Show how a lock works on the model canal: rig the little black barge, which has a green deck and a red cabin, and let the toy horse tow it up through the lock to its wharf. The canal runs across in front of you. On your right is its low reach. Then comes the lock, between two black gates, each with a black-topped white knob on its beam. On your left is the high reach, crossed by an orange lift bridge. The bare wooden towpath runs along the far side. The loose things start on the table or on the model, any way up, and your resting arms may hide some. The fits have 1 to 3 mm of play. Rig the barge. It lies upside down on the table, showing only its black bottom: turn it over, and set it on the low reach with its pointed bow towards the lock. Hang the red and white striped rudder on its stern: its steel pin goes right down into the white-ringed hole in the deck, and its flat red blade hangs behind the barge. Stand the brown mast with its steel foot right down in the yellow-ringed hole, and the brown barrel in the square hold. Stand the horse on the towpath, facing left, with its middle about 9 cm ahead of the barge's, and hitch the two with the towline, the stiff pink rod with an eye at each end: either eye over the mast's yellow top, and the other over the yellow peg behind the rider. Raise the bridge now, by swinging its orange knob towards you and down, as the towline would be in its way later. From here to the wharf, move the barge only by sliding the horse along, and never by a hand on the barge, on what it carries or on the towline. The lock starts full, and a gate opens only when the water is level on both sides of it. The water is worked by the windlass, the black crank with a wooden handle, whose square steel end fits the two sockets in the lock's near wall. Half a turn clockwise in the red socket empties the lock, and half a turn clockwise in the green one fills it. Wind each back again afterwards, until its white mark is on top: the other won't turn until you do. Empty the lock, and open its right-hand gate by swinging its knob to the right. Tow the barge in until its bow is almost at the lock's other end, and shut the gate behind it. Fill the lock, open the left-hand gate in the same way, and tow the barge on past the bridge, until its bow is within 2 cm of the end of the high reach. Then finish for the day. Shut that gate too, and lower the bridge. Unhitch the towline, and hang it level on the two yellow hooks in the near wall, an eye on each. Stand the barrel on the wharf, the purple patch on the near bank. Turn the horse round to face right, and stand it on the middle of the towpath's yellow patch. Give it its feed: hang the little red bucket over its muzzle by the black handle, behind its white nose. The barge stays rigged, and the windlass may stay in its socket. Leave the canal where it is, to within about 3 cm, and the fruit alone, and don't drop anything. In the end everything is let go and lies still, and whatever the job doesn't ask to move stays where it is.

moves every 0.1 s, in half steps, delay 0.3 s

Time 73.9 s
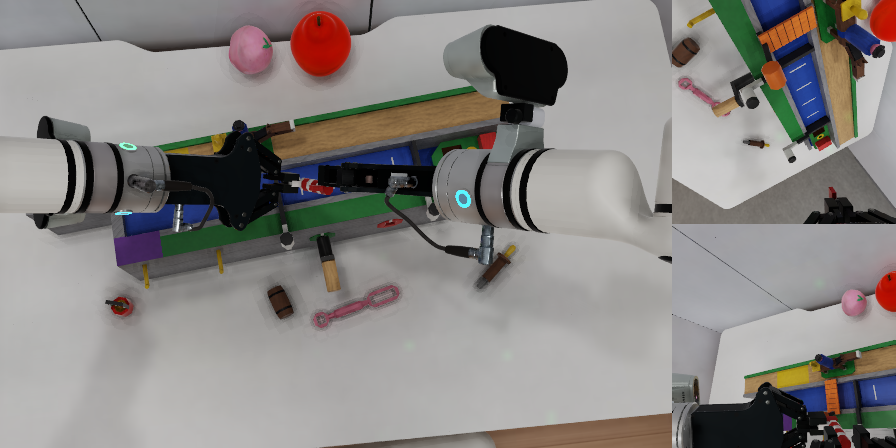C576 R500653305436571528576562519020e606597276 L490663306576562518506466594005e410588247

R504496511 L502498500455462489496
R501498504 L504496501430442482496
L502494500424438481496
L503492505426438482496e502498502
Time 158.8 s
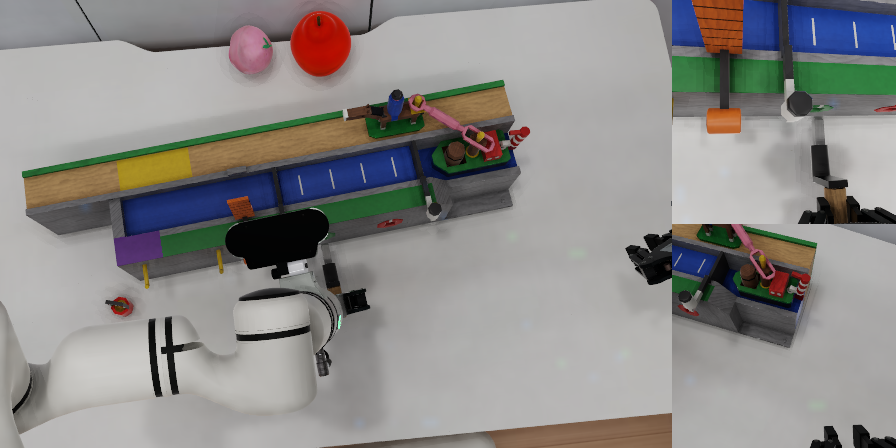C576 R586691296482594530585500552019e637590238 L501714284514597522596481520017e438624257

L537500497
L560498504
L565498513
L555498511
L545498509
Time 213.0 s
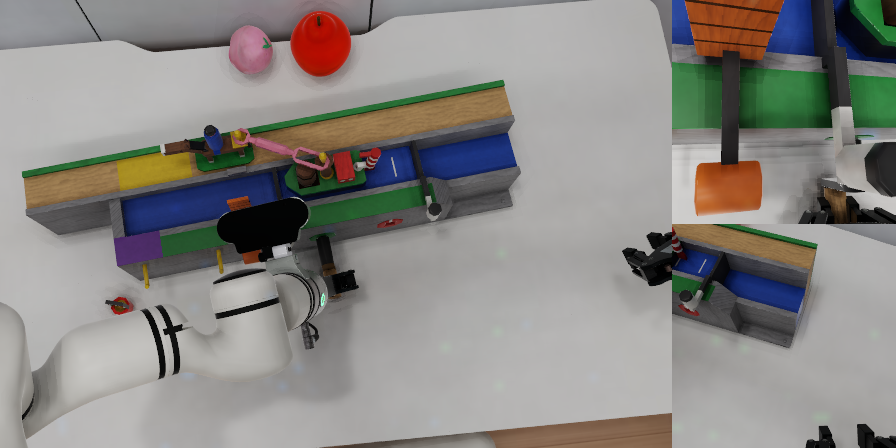C576 R586691296482594530585500552028e637604232 L499729292520595524595475520016e437627255

hold
L496502497
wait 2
L510500500
L522500504
L529494506
L534488505
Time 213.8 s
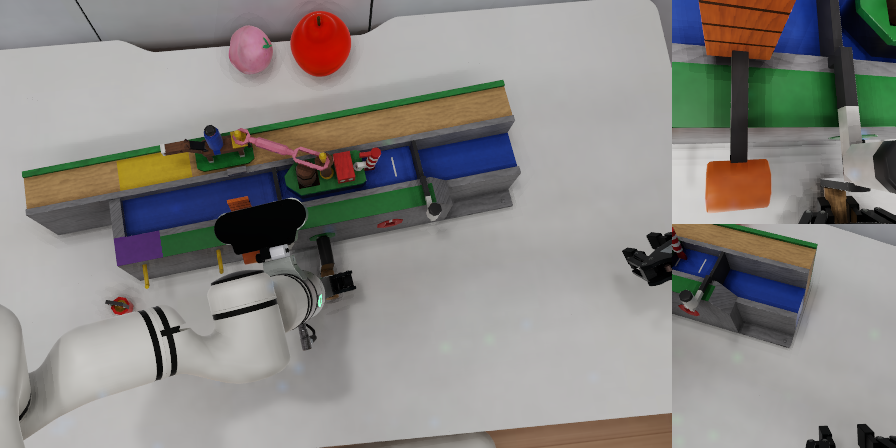C576 R586691296482594530585500552028e637604232 L498729292520595524595475521016e438627255

L534482505
L535476507
L529472508
L523470507
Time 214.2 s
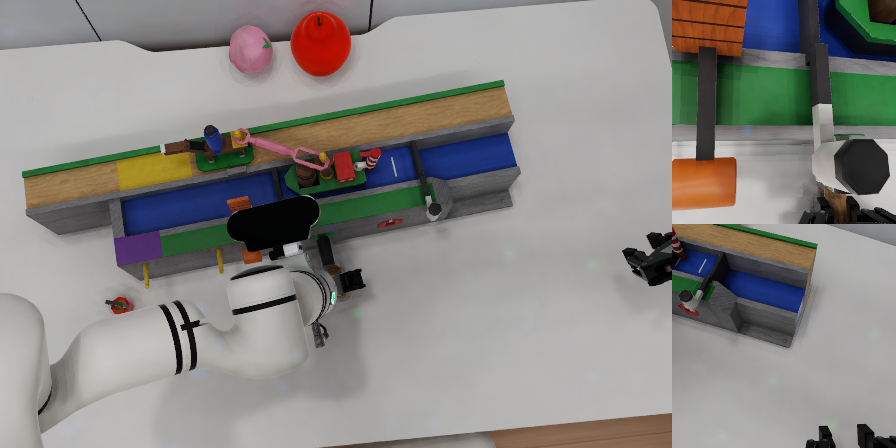C576 R586691296482594530585500552028e637604232 L502728292519596523595476522017e441626257

L513470505
L507468505
L499468504
L493470503
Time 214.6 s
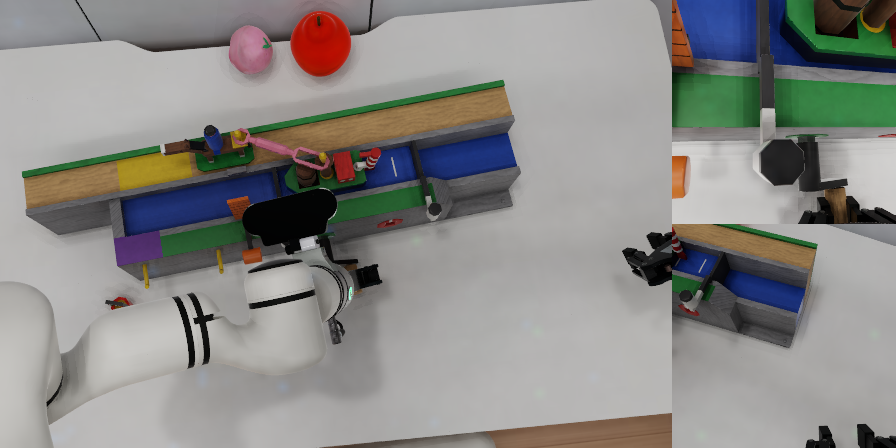C576 R586691296482594530585500552028e637604232 L506724293519595523595476521017e443625258

L487472502
L482476501
L478480498
L474484497e479480502
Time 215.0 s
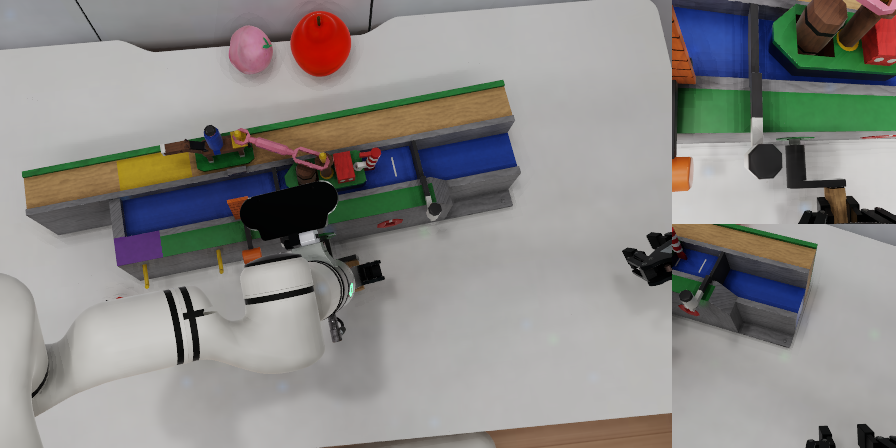C576 R586691296482594530585500552028e637604232 L506717293520595523595475520017e440621259

L476490497e482482501
L478494498
L480498498
L486500499
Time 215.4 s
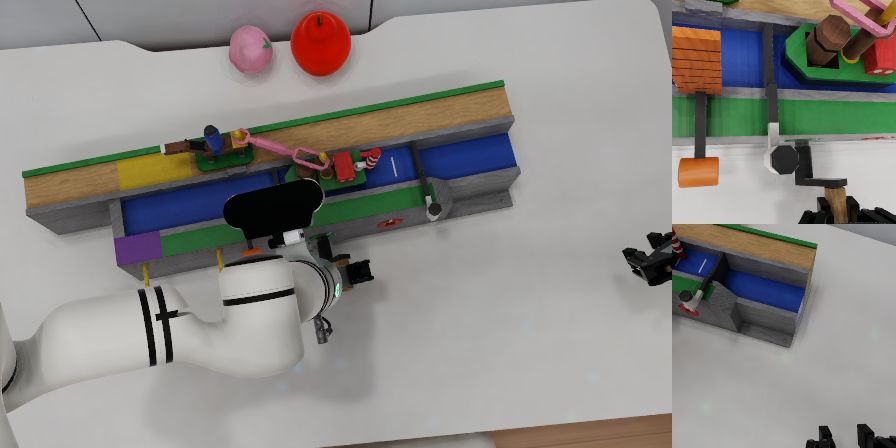C576 R586691296482594530585500552028e637604232 L502714292520595524595475520016e436618260

L486502499
L482502499
L486502499
L493500503
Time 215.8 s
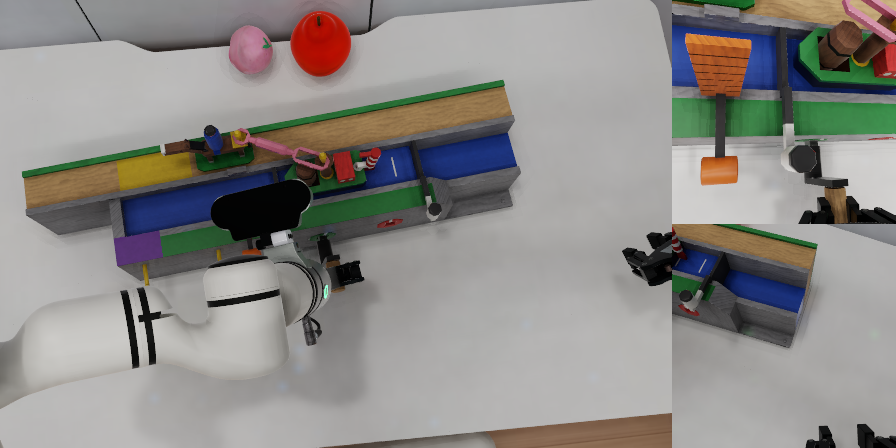C576 R586691296482594530585500552028e637604232 L500713292521595524595475520016e434617259

L498500502
hold
hold
hold
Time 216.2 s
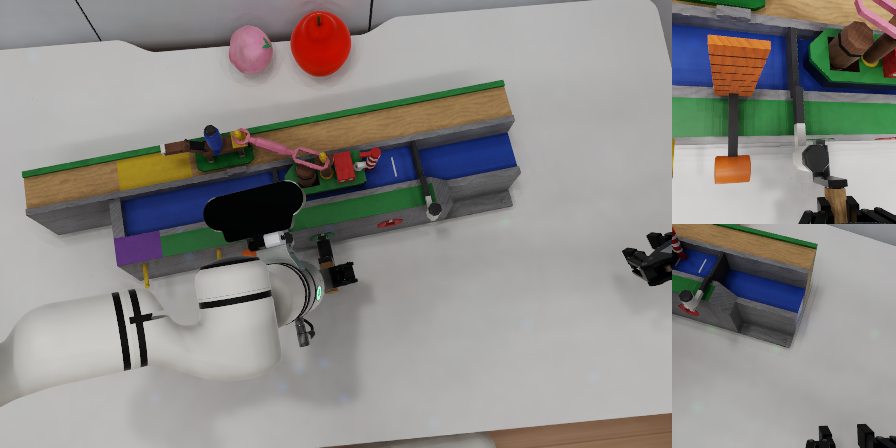C576 R586691296482594530585500552028e637604232 L498713291520595523595475521016e433617259

hold
L498500502500500502514
L498500502500500502509
L502500502500502500506
L508498502
L504498501
hold
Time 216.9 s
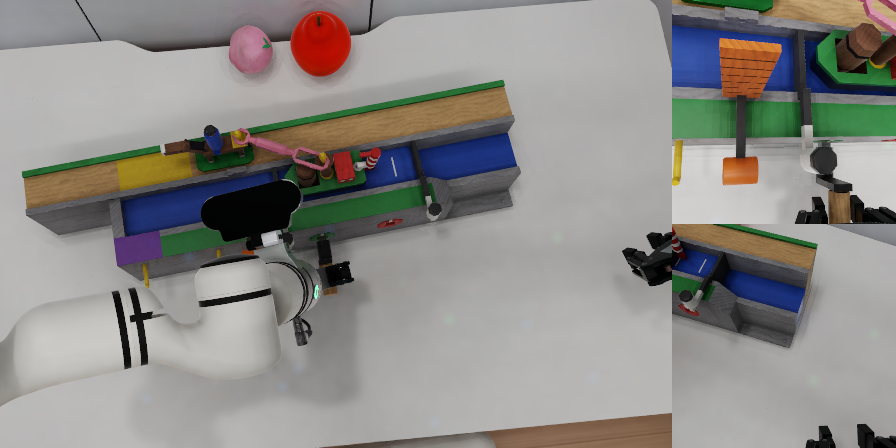C576 R586691296482594530585500552028e637604232 L497714292519595523595476521025e433617259

L499482496
L494464491
L489454496500498502500
L484454501499494506500
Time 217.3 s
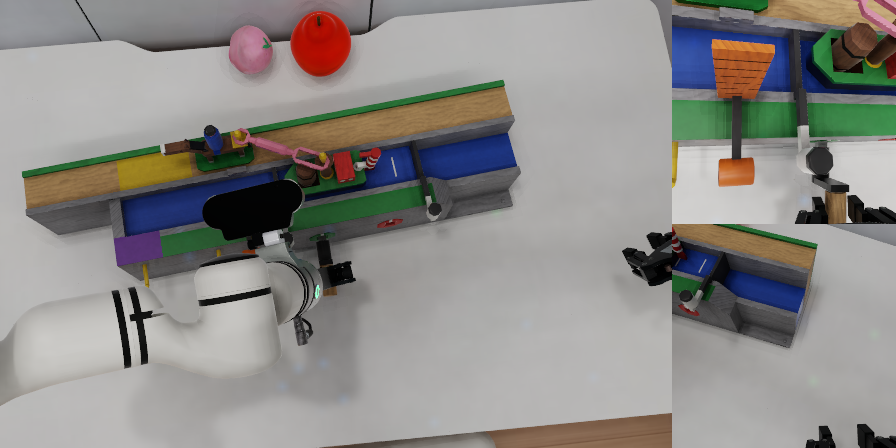C576 R586691296482594530585500552028e637604232 L498712291520595523595476520025e433615259

L479446512496490511500
L474438519493486515500
L470440531494480519500
L465448534492476523500
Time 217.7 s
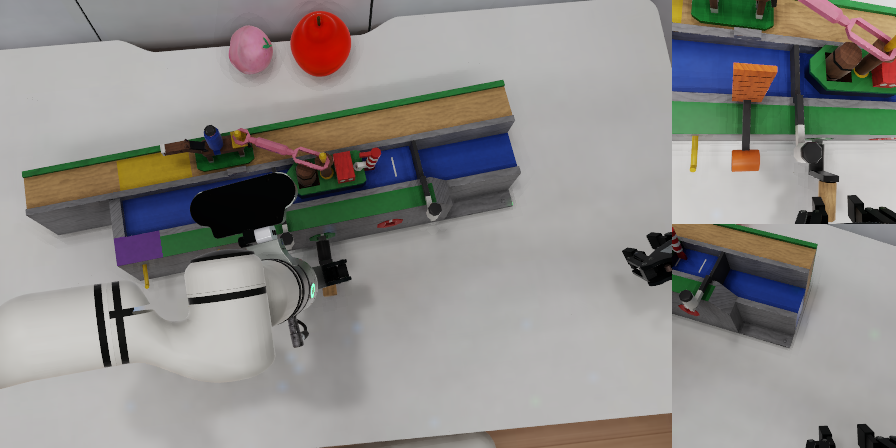C576 R586691296482594530585500552028e637604232 L495703290515597521595480525025e433609261

L474472532494480519500
L483494527495486515500
L489516512494492509500
L497522507
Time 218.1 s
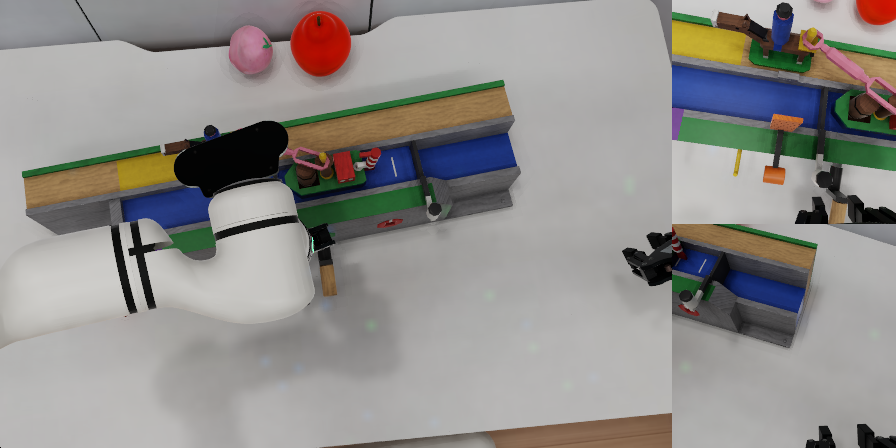C576 R586691296482594530585500552028e637604232 L488693296500598518592493539025e439602266

L500524502500498502500
L500518502e510502502
L502514500
L504512503
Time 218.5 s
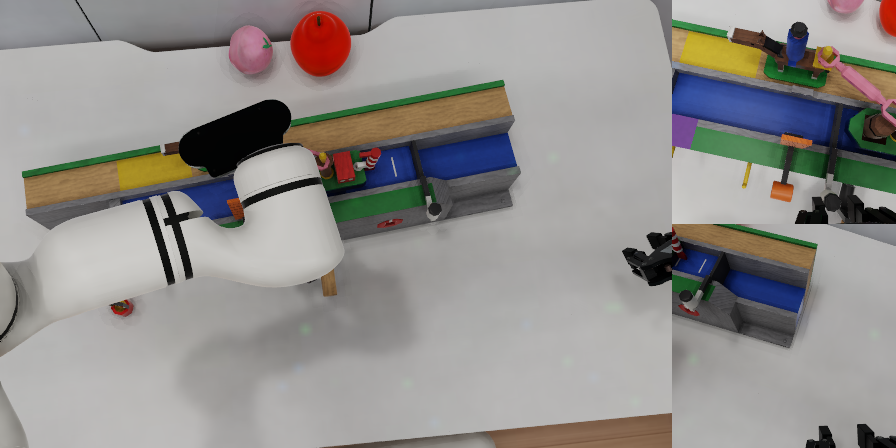C576 R586691296482594530585500552028e637604232 L485696300492598516589500545025e444601268

L500514502
L500516500
L500516500
L502512498498502500489
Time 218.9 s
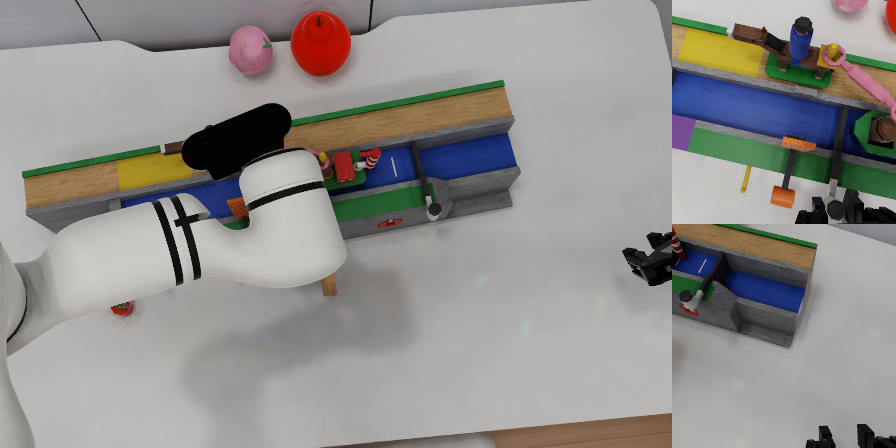C576 R586691296482594530585500552028e637604232 L485699300492598516589500545025e445602268

L502506498498502500489
L502502498500500500493
hold
hold
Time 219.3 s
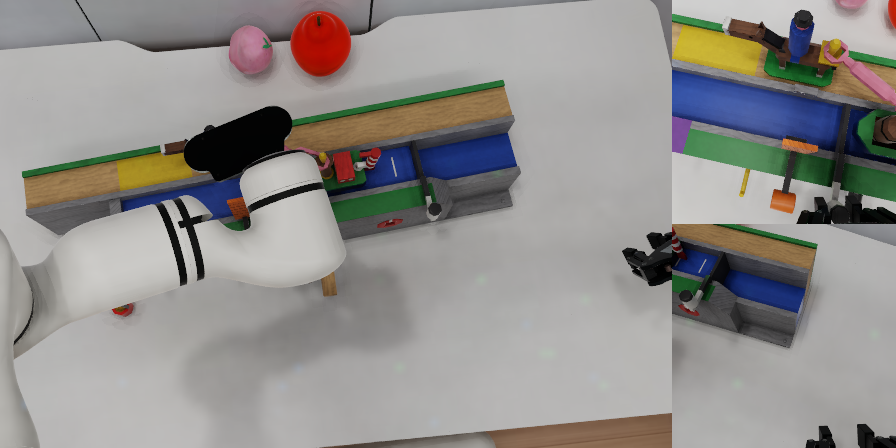C576 R586691296482594530585500552028e637604232 L485701301492598516589500545016e445604268

hold
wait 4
L506502499
L514502503
L517502505
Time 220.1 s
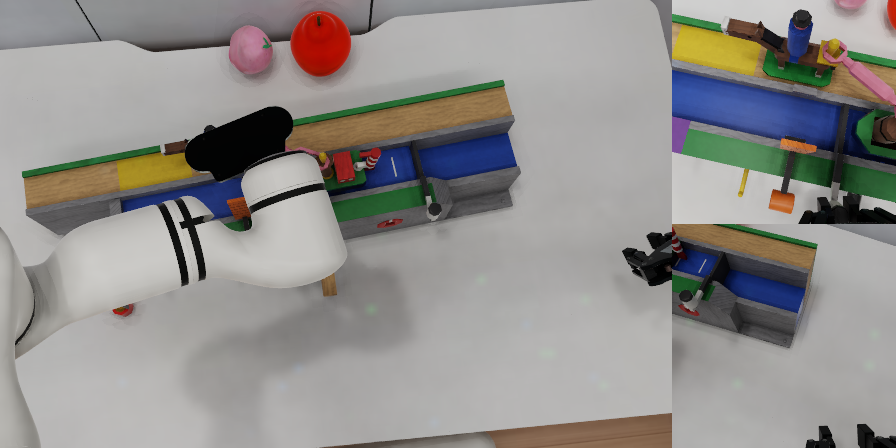C576 R586691296482594530585500552028e637604232 L485701301492598516589500545016e446604268

L517502505
L515502507
L515502507
L515502509
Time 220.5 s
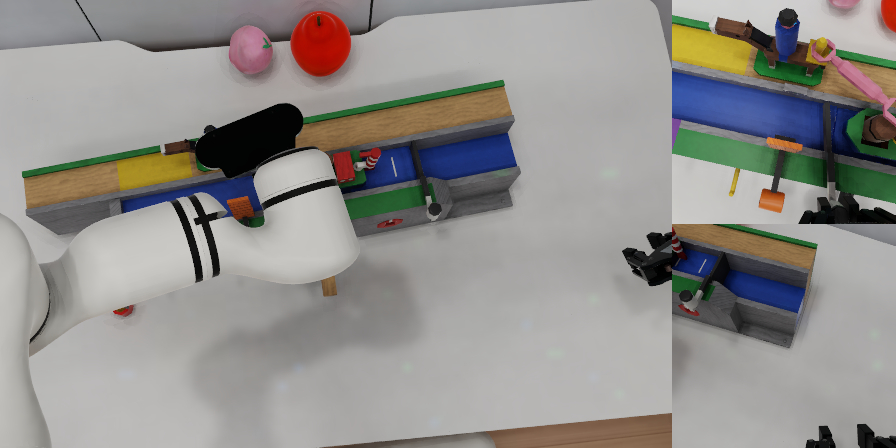C576 R586691296482594530585500552028e637604232 L489701302492598516589500545016e449604268

L514502511
L514502513
L512502512
L510502512
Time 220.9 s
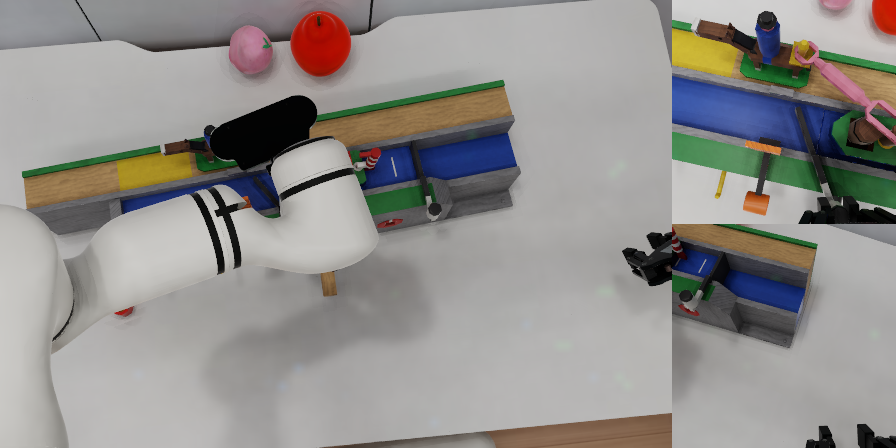C576 R586691296482594530585500552028e637604232 L491701304492598516589500545016e452604269

L509502514
L509502516
L507500516
L505500515
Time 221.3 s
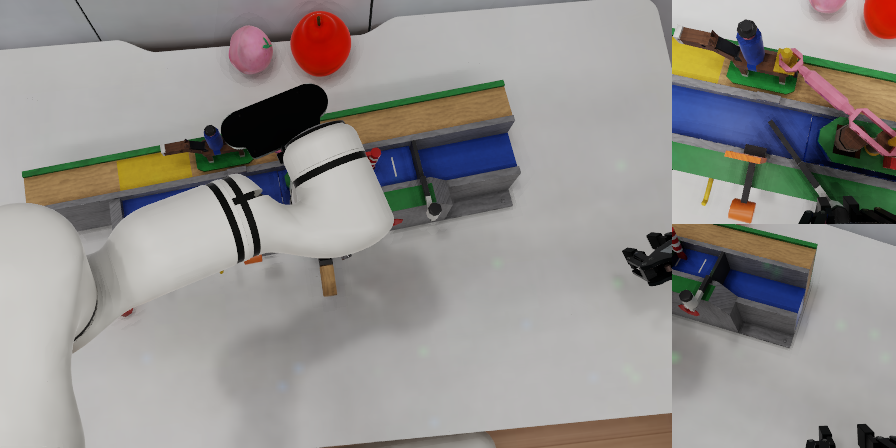C576 R586691296482594530585500552028e637604232 L494701307492598516589500545016e456604269

L505502517
L503502517
L501500515
L500500510
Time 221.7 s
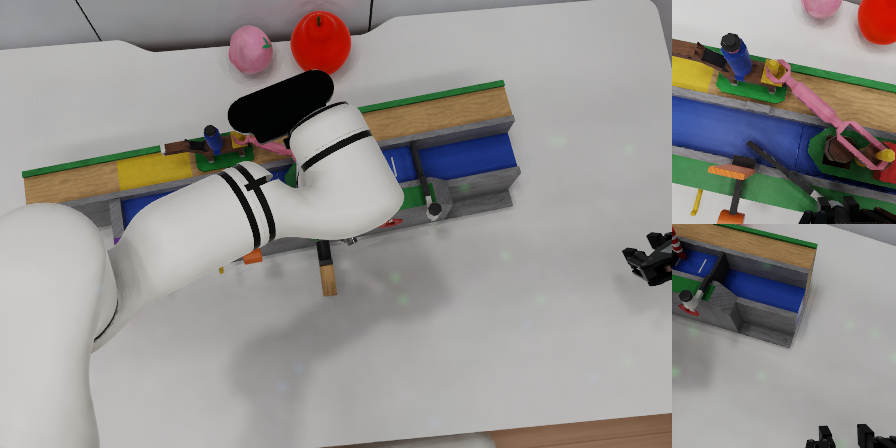C576 R586691296482594530585500552028e637604232 L495701311492598516590500545016e459605269

L500500510
L499500514
L498500512
L499500506
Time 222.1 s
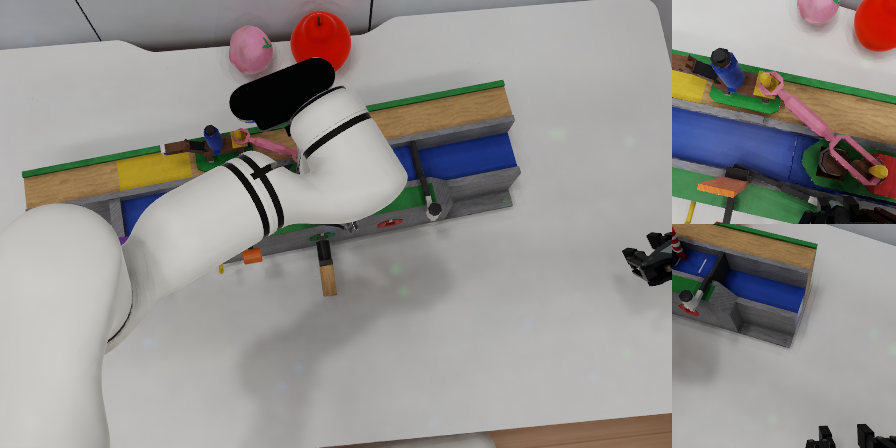C576 R586691296482594530585500552028e637604232 L495701313492598516589500545016e460605269

hold
hold
hold
L500500500500500500512
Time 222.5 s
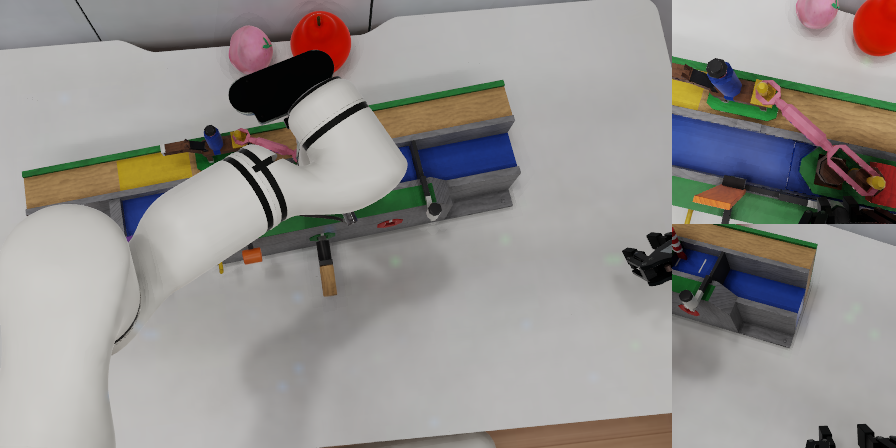C576 R586691296482594530585500552028e637604232 L494701315492598516589500545016e462605269

L500500500500500500512
L500500502500500500509
hold
hold
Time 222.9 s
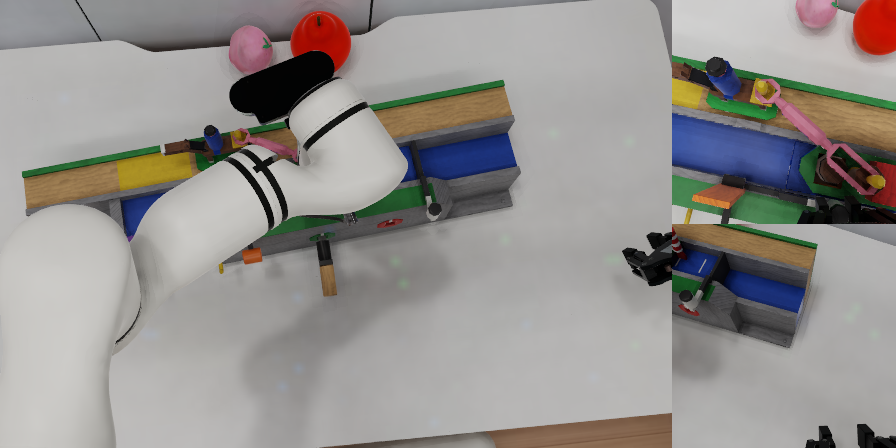C576 R586691296482594530585500552028e637604232 L495701314492598515589500545026e462605269

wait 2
L502482498
L503464496
L498452500502498500500
L494448501504494503500
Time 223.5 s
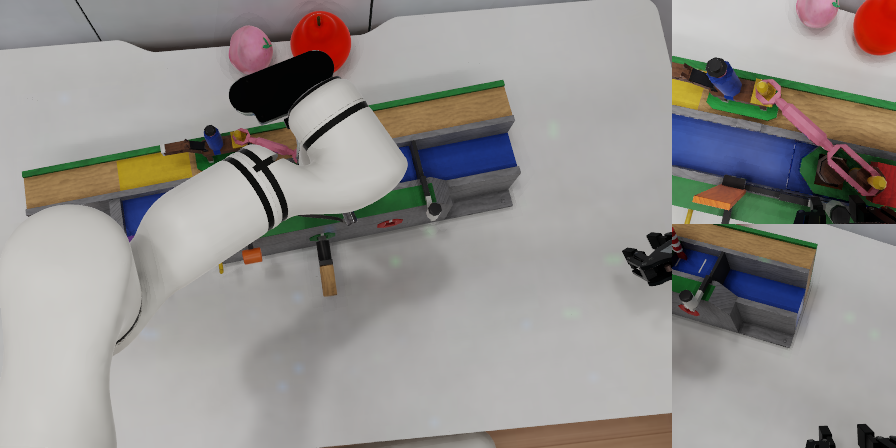C576 R586691296482594530585500552028e637604232 L495700314492599515589501545028e461604269

L487440506506490509500
L482436509510488512500
L475440515515484517500
L463446521518480522500
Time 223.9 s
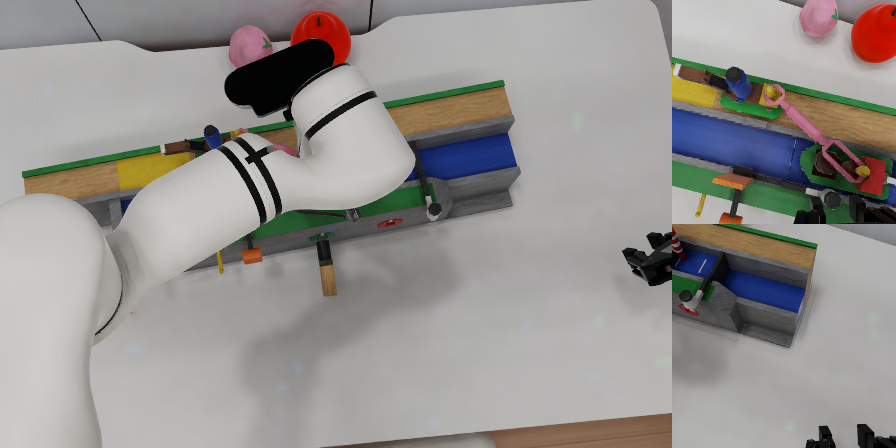C576 R586691296482594530585500552028e637604232 L494690313488598516587502549028e461598270

L461462523520478522500
L459478521521478520500
L460498519521478520500
L459508521522478521500e540508493
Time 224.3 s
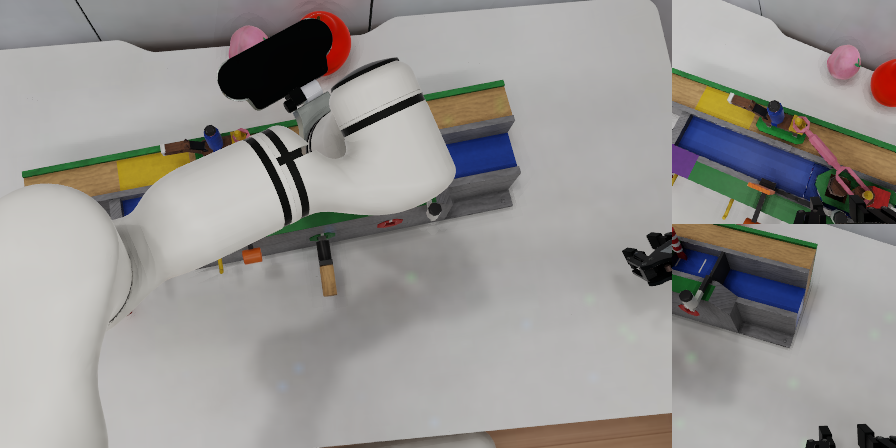C576 R586691296482594530585500552028e637604232 L487680317472593525578506562028e465593270

L478508510512490512500e527504495
L488506510511494508500
L475506513514488511500
L476508510514488513500
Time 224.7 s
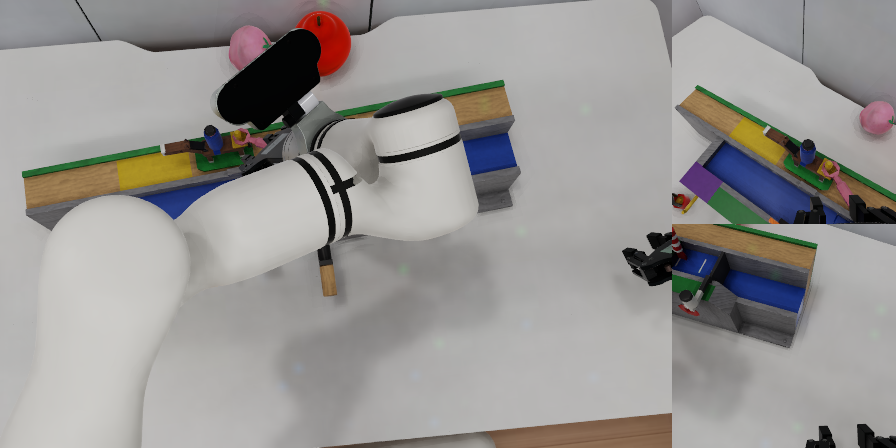C576 R586691296482594530585500552028e637604232 L479680320457585532568507573028e471594269

L487504506509494508500
L491504504507496505500
L486500508509494506500
L486502508509494508500
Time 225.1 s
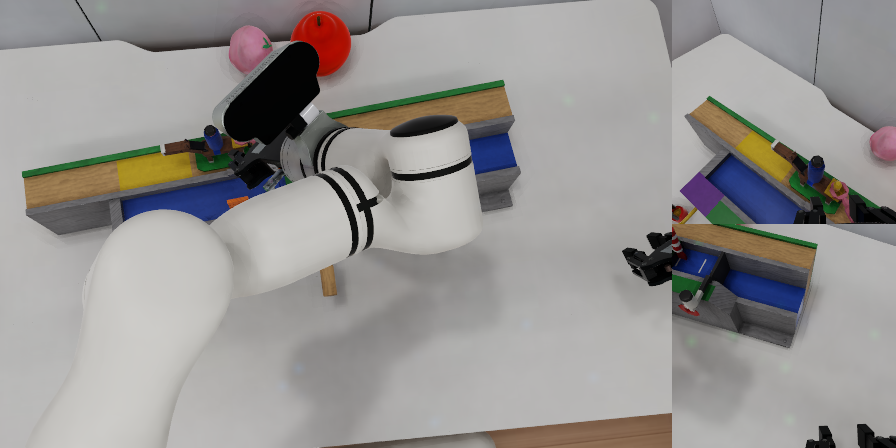C576 R586691296482594530585500552028e637604232 L475681322449579535561504579028e475597268

L486502508507494507500
L489502506507494505500
L487500506509494506500
L491500502505496505500
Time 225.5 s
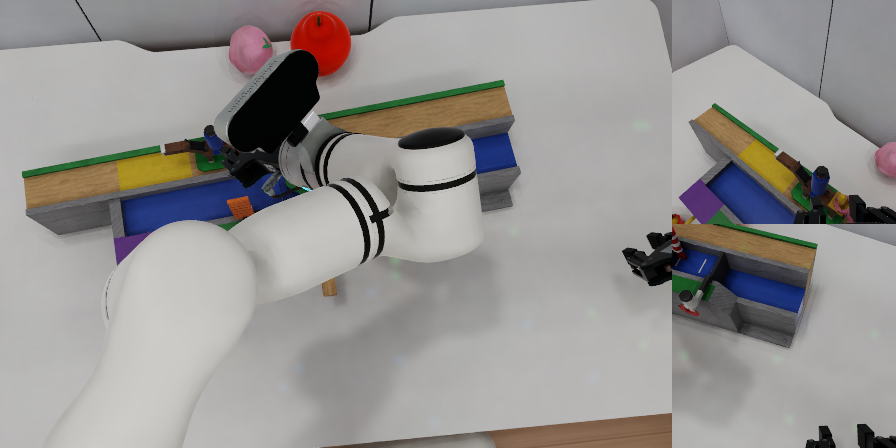C576 R586691296482594530585500552028e637604232 L472682324444574537557502582028e477599268

Le500514498
Le496512499
L494500499
L496500499
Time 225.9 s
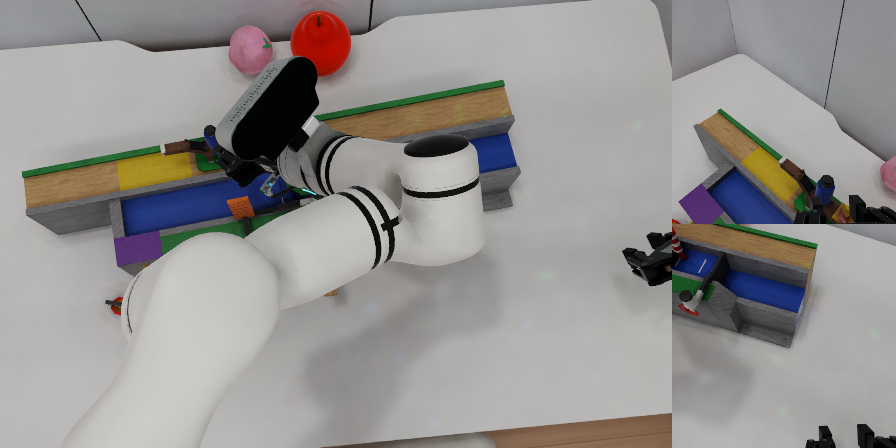C576 R586691296482594530585500552028e637604232 L471682325441571538555500583028e479601267

hold
hold
hold
L488514510
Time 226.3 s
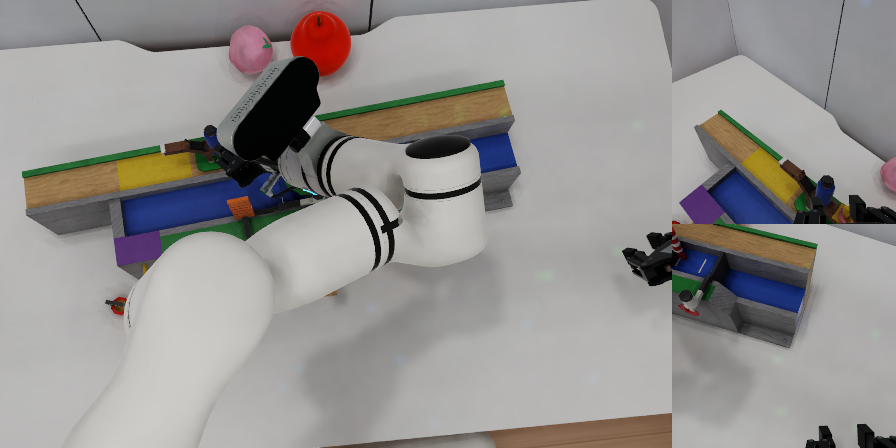C576 R586691296482594530585500552028e637604232 L470682324441571538555501584028e478603267

L477526514
L480526510
L486522508500502500500
L486518508
L487516506
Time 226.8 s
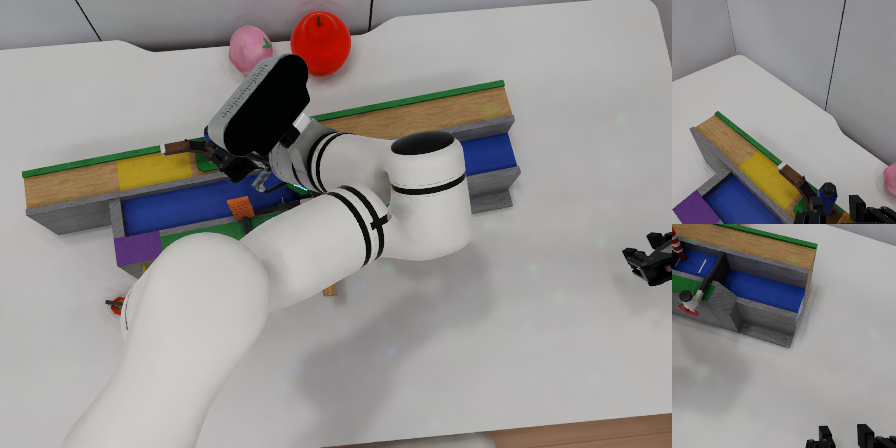C576 R586691296482594530585500552028e637604232 L467685327441571538555501584028e477604267

L489512506
L493510505
L495510503
L493510505
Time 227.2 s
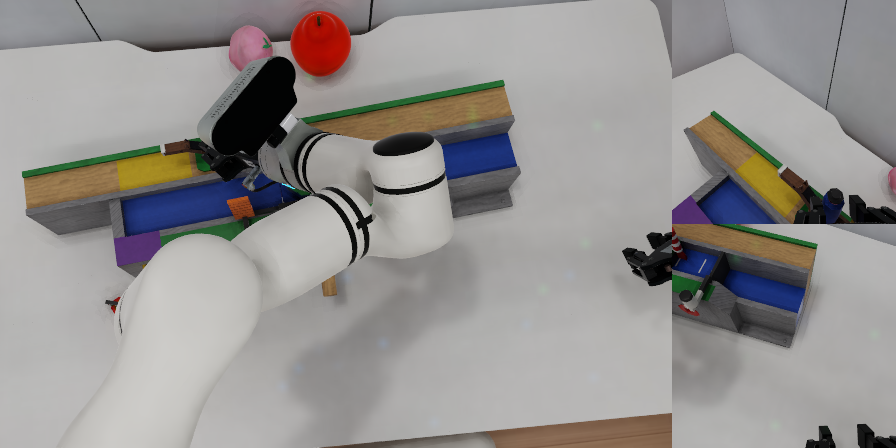C576 R586691296482594530585500552028e637604232 L464688328441571539555500583028e476606267

L491512504
L493510503
L498506502500500500472
L500502500500500500472
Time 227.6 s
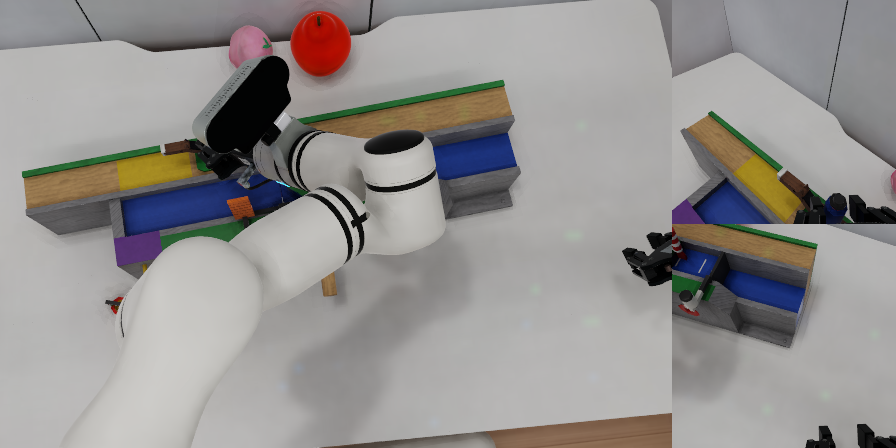C576 R586691296482594530585500552028e637604232 L463690329441571539556500583028e476608266

L500500500500500500484
L500500500500500500484e494510499
L500500500500500500484e494510499
L496502499
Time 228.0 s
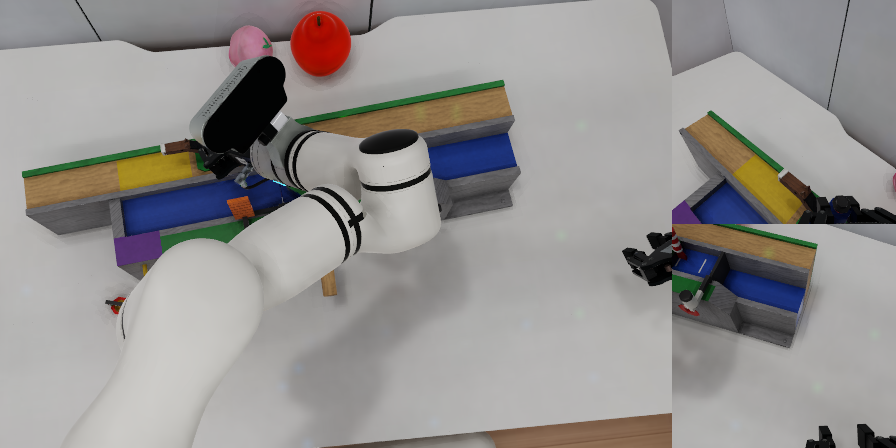C576 R586691296482594530585500552028e637604232 L462691330441571539555500583017e476608266

L500500498
hold
hold
hold
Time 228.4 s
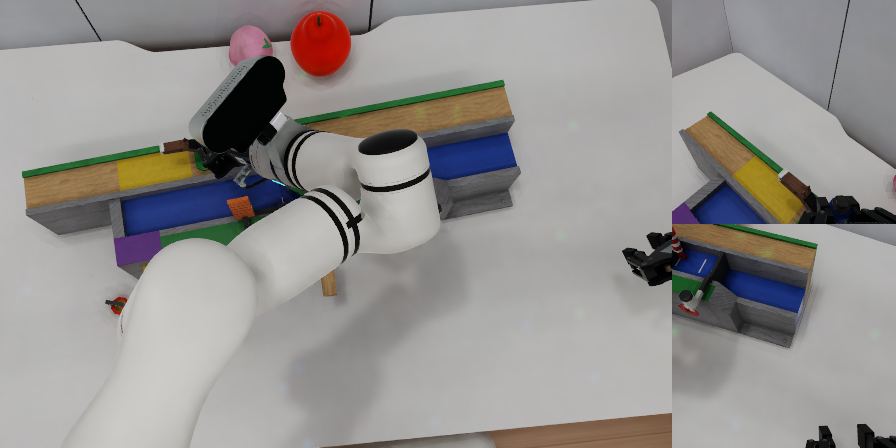C576 R586691296482594530585500552028e637604232 L462691330441570539555500583017e476609266

hold
hold
L494498499
L488498498
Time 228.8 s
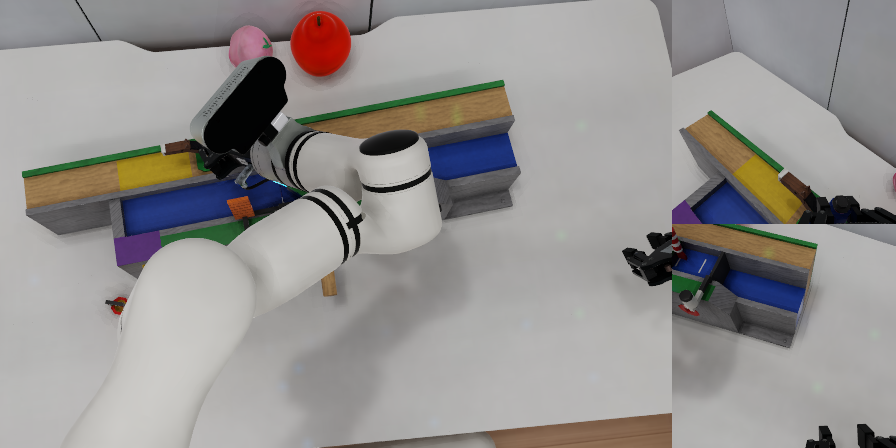C576 R586691296482594530585500552028e637604232 L463691329441571539555500583017e475609266

L478498496
L473498495
L467498494
L463498493
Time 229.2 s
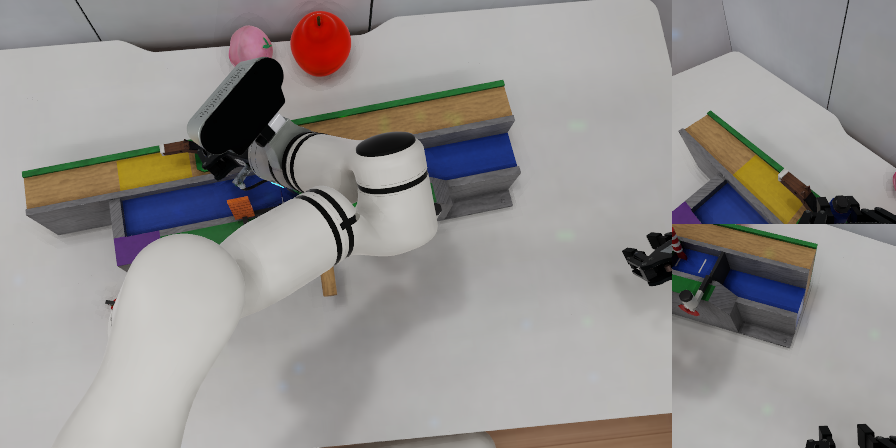C576 R586691296482594530585500552028e637604232 L461690329442571540556500583017e472609267

L457498492
L453498491
L451498490
L449498490
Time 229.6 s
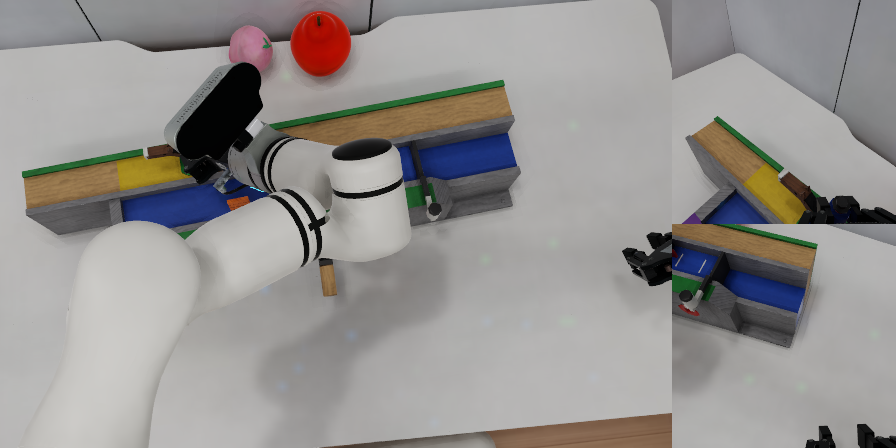C576 R586691296482594530585500552028e637604232 L456690328442571540556500583017e465608268

L449498490
L449498490
L451498492e454506493
L451498492e455508491
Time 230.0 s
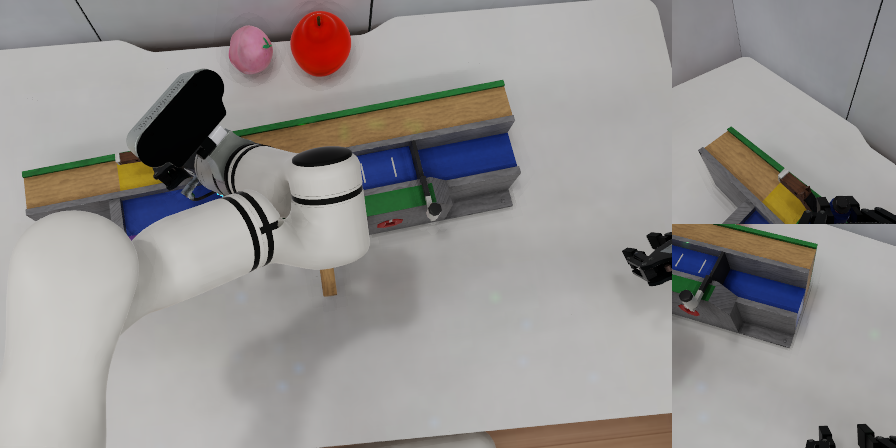C576 R586691296482594530585500552028e637604232 L448690326442571539556500583017e457607268

L447498490
L449498490
L449498490
L451496490
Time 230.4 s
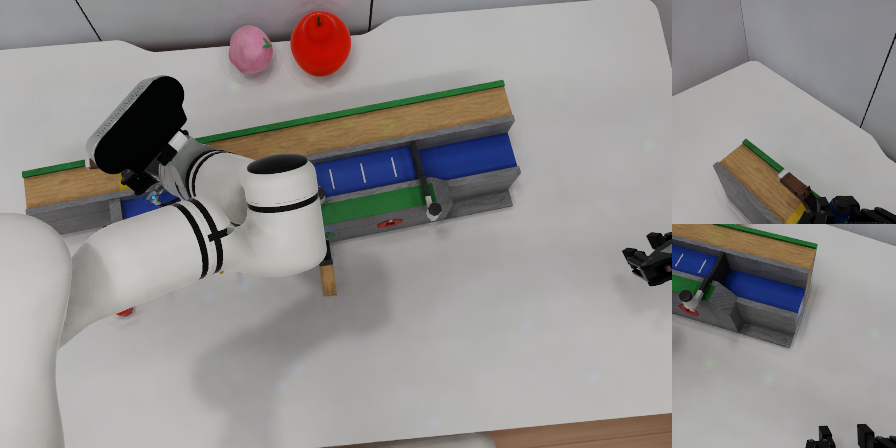C576 R586691296482594530585500552028e637604232 L439690324442571539556500583017e447607267

L451496490
L451496492
L451496492e461506482
L451496492e461508482
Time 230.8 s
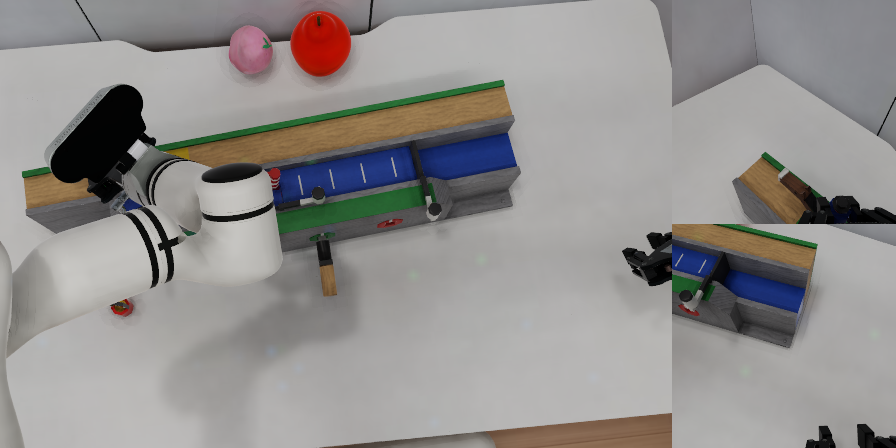C576 R586691296482594530585500552028e637604232 L430690322442571539556501583017e439606265

L451498490
L454498493
L464498495
L471498494
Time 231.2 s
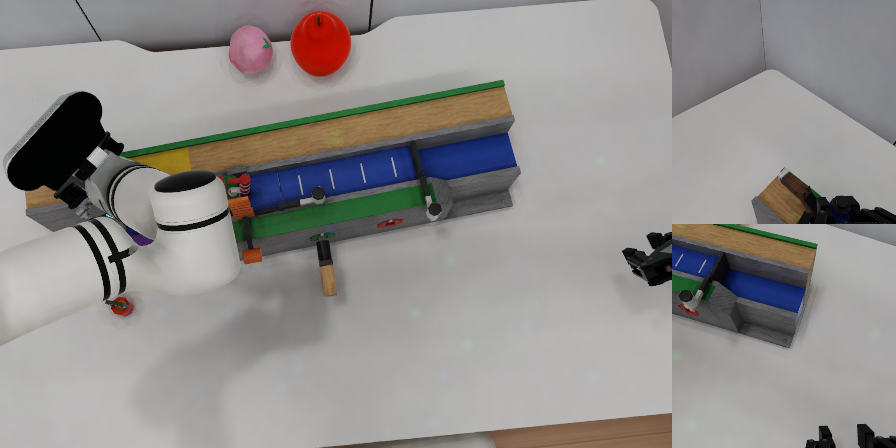C576 R586691296482594530585500552028e637604232 L421690320442571539556500583017e432606262

L476498497
L478498498
L482498497
L486498497e491510492
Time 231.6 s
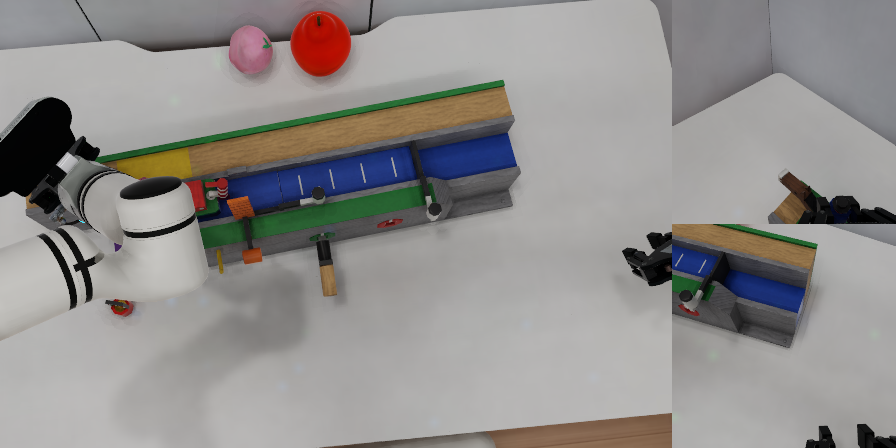C576 R586691296482594530585500552028e637604232 L416690319442571539556500583017e428605260

L494498501e497512495
L498498500
L508498502
L511498504
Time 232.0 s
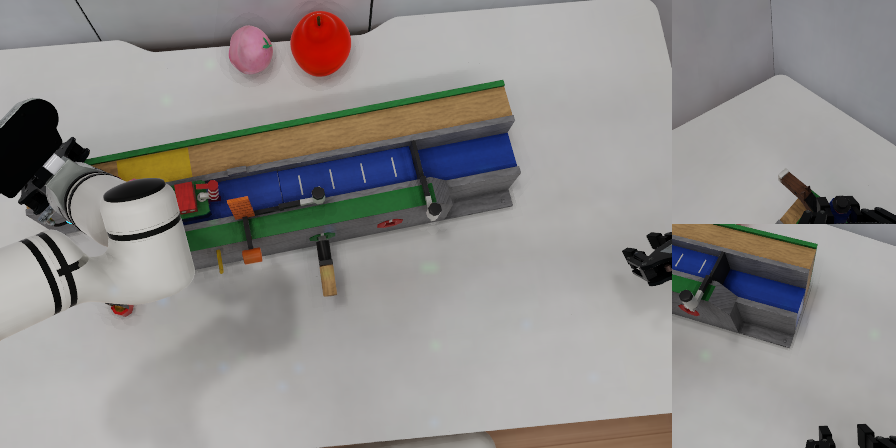C576 R586691296482594530585500552028e637604232 L414690319442571539556500583017e426605259

L513498505
L511500504
L506500503
L504500503
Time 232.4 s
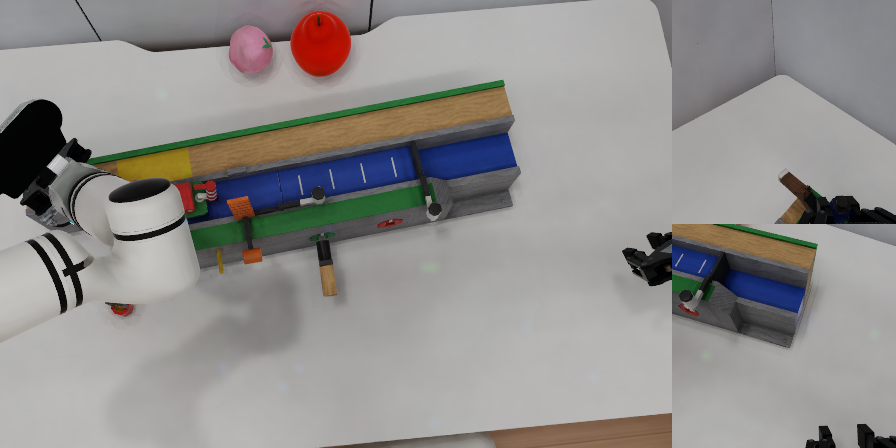C576 R586691296482594530585500552028e637604232 L415690319441571539556501583017e427606259

L504500503
L504500503
L504500503
L504500503
L504500503
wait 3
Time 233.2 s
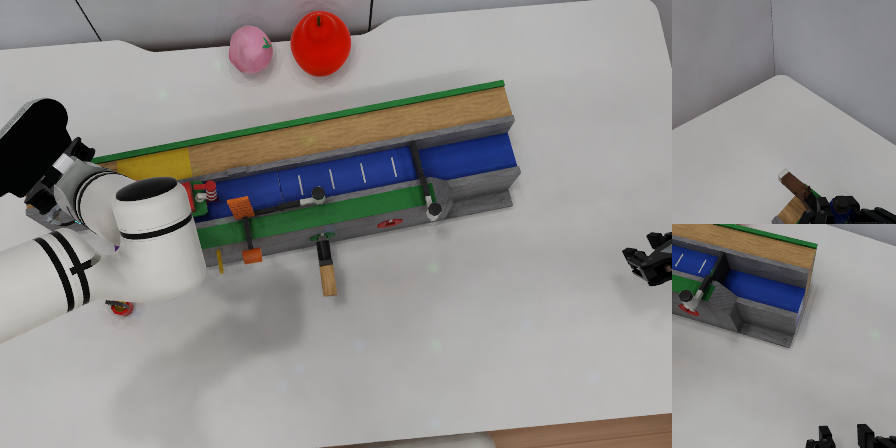C576 R586691296482594530585500552028e637604232 L415690319441571539555501583017e428606260

hold
L500500500500498500514
L500500500500498500508
L500498498500500500506
L496498497
L494498499
L494500499
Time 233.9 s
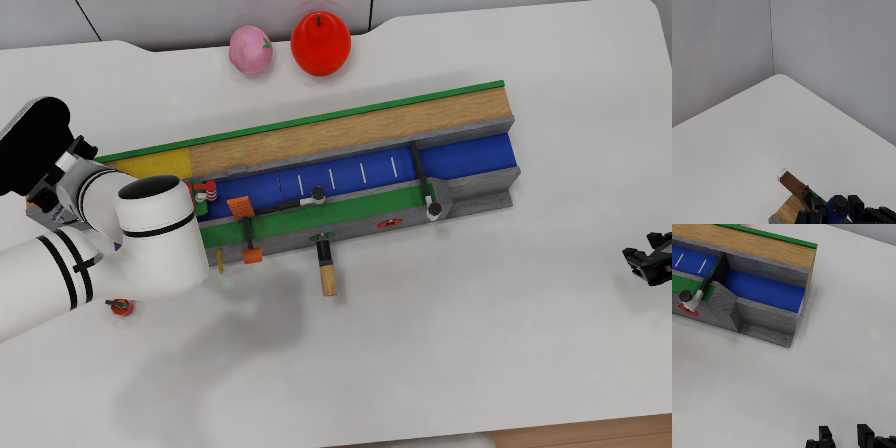C576 R586691296482594530585500552028e637604232 L416691320441571539555500583025e428606260

L508488491
L519476485
L531472488
L535472488
